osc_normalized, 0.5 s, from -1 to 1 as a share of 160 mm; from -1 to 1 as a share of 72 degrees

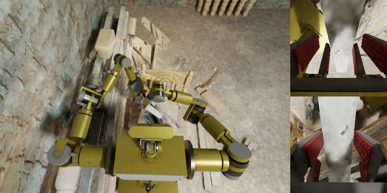R 418 30 385, 15 19 -97, -79 62 0, 48. L 438 60 402, -22 -26 -94, 79 -62 -1, 66. Camera -151 12 1445, 52 2 -86, 3 -100 -1

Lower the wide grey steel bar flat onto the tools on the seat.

[0.020, -0.466, -0.519, -0.032, 0.029, -0.084, 0.28, 0.030, 0.018, 0.185, 0.064, -0.054, 0.000, -0.41]
